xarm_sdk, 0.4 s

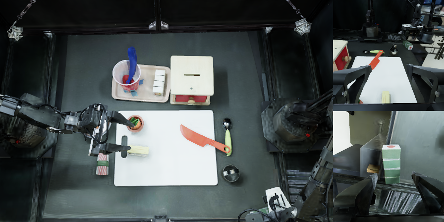R -299 -346 78, -1 6 -100, 98 22 0, 64. L -66 90 202, -15 -95 -26, -99 13 12, 64. Camera -260 -16 1049, 30 -1 -95, -2 -100 0
right.set_servo_cartesian([-299.2, -346.3, 78.5, -179.9, -3.3, 102.4])
right.set_gripper_position(850)
left.set_servo_cartesian([-65.8, 90.3, 202.0, 156.1, -73.2, -74.2])
left.set_gripper_position(850)

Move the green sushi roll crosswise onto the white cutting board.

right.set_servo_cartesian([-307.3, -349.1, 77.0, -179.5, -0.4, 104.6])
left.set_servo_cartesian([-65.8, 90.4, 201.9, 156.1, -73.2, -74.2])
